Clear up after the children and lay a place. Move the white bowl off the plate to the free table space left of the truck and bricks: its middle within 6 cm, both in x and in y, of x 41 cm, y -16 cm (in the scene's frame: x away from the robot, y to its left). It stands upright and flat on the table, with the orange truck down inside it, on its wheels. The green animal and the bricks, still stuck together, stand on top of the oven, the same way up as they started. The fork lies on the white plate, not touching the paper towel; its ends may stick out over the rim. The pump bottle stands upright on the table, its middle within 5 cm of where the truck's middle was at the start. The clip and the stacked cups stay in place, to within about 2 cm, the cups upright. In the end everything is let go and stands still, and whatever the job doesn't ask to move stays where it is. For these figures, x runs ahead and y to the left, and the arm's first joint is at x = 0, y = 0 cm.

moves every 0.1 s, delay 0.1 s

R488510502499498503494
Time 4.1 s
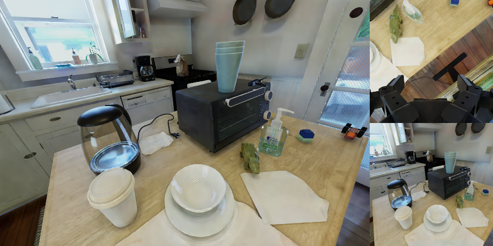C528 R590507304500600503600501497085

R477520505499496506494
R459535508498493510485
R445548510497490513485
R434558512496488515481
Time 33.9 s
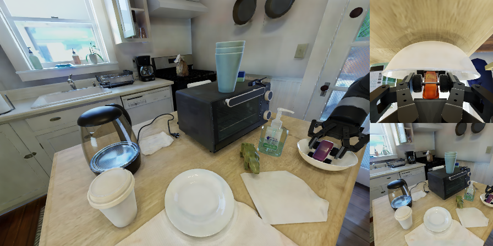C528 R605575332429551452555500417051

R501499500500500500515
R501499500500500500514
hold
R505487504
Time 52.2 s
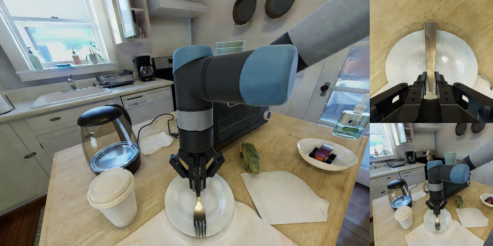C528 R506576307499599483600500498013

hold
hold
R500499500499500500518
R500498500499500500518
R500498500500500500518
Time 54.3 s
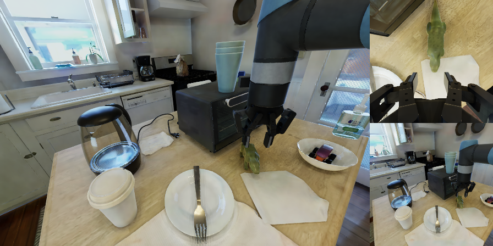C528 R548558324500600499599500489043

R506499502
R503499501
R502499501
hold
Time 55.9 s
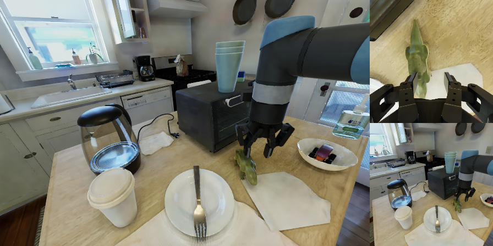C528 R550569325500600501599500488043

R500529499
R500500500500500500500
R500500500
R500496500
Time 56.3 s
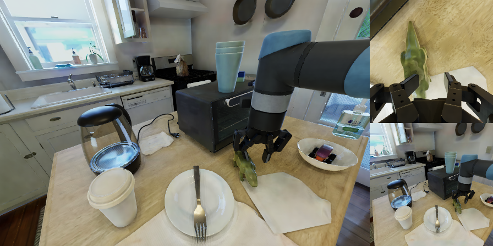C528 R550573325499600501599501488043

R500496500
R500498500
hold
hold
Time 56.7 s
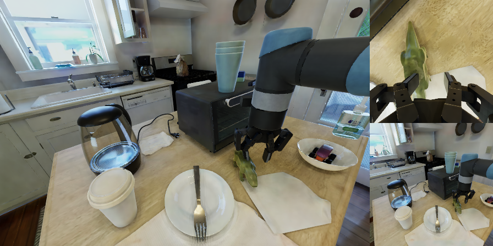C528 R550572325499600501599501488043

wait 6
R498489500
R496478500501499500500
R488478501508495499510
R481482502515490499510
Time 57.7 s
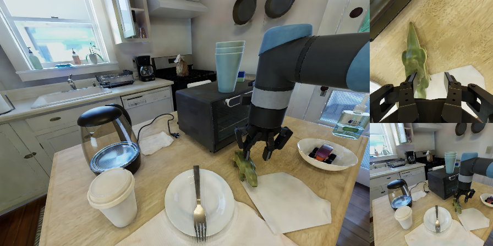C528 R549570325500600501599501489043

R479492502517489499513
R480500503517489499513
R485509503512492499505
R490516503508495499500
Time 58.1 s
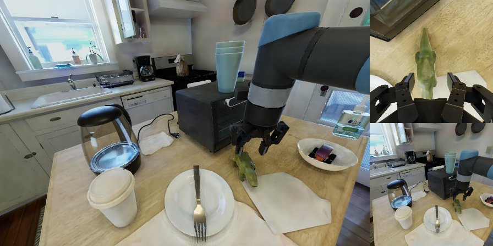C528 R545567326500599514600501497054

R495521503504497499500
R498525503
R499526502
R500526502
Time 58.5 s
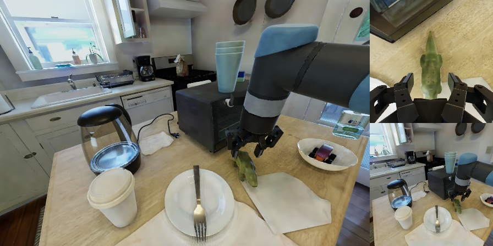C528 R543571327500598519600500500056

R501524502
R501521502
R502515501
R502511500
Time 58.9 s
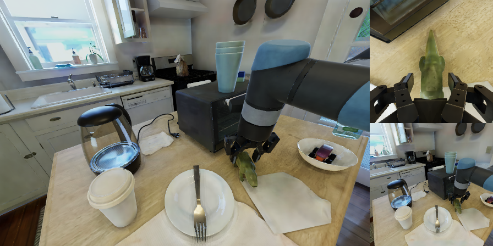C528 R543576328500598519600500500056

R502507499500500500460
R501505499500500500460
R501503499500500500460
R501503499
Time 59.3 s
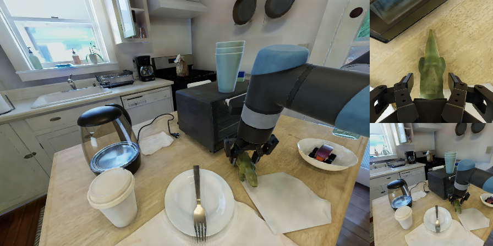C528 R543578328499598519600500500050

R501502499500500499460
R502501498499500499461
R502501498499500499461
R502501498499500499461
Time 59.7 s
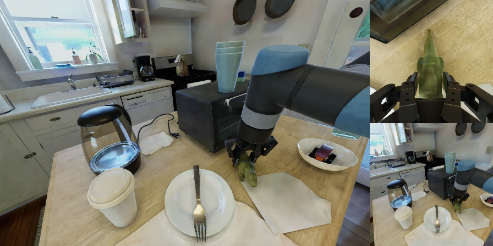C528 R543578328499598519600501500039

R501502498
R501501498
R505486494
R509470489
R514445491500502500490
R519425494500503500490
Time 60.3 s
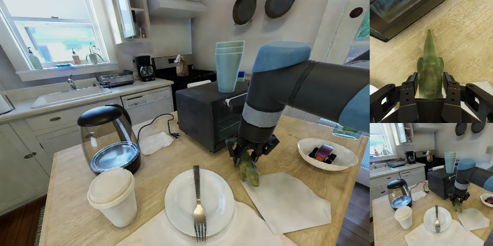C528 R544575327500598519600500500039

R522410504500505500490
R524401514500507500490
R524396521501508500490
R525394525501509500490
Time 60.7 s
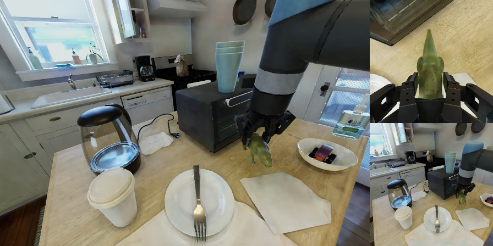C528 R548556328501598518600500497039

R525393527501509500490
R525392528501509500490
R526392529501509501490
R526391529501509501490
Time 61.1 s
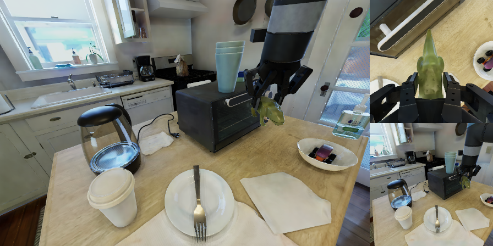C528 R554532334502598518599499490039

R526392532501509501490
R525393534500509500490
R523400544500510500490
R521405554500510500490
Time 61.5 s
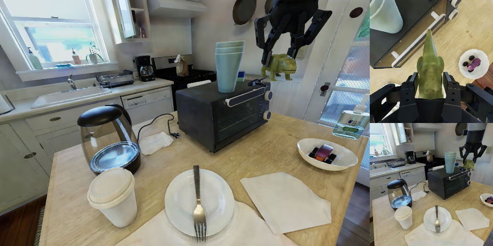C528 R560507342504598518598500483039

R518420569500511500490
R515433581500511500490
R510452592500511500490
R507466599500511500490
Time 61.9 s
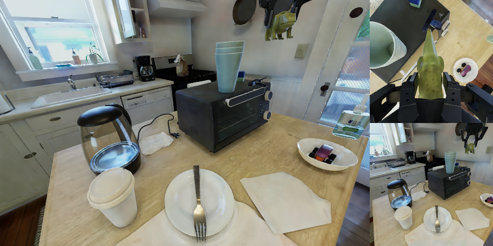C528 R564487358505598518597500474039

R502481604501510500490
R499491607501510500490
R491508604501510500490
R484523600500511500490
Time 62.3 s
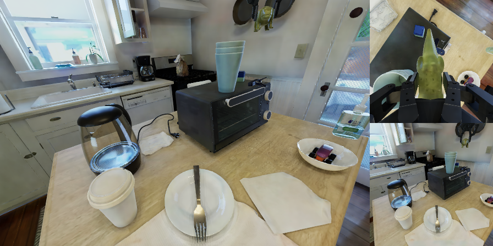C528 R565481383506598518594500466039

R472543584500511500490
R463560570500511500490
R455574551500510500490
R449582537500510500490
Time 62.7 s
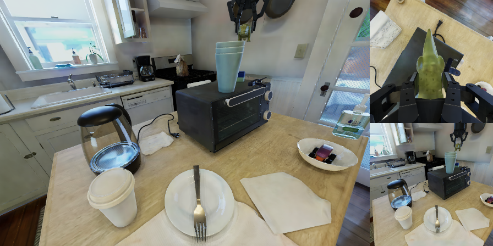C528 R559490404508598517591500458039

R451585526500508500490
R455585518500507500490
R467574511500505500490
R479564506500503500490
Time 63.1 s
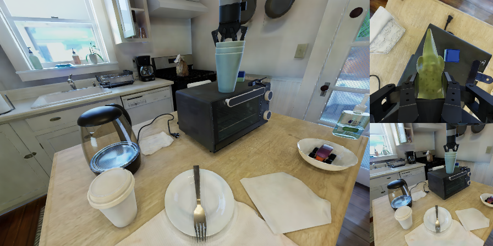C528 R548510412509598516587500452039

R488550502
R494539500
R496526499
R498516499
